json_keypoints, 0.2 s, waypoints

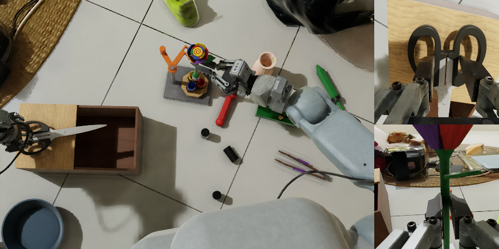R 466 -28 231, 57 81 -17, 82 -57 0, 9. L 361 411 177, 1 -12 -99, 100 2 1, 29. Camera 115 53 1435, 16 -3 -99, -17 -99 0
{"right": {"points": [398.5, -124.5, 251.6, 454.5, -19.3, 231.2, 478.4, -36.1, 231.2]}, "left": {"points": [360.0, 425.2, 296.0, 385.6, 411.5, 177.0, 336.5, 410.5, 176.7]}}

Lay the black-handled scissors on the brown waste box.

{"right": {"points": [398.2, -124.3, 251.7, 458.0, -21.8, 231.2, 474.3, -33.3, 231.2]}, "left": {"points": [358.9, 425.2, 290.9, 369.2, 411.2, 171.7, 349.2, 410.7, 171.7]}}
